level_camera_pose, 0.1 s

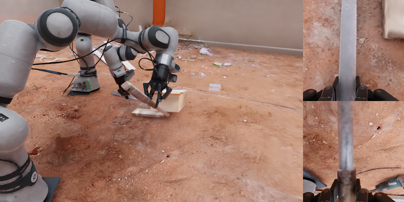R 7 431 740, -24 80 -55, 93 2 -37, 31. L -168 623 1178, 30 95 -2, -29 7 -95, 28. Camera 676, 0 49 87, 100 0 0
R502608435476580445593502463031 L458656545530595498471507405028

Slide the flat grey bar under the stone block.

R502608436477580445593501463000 L459659539533594496471506405000
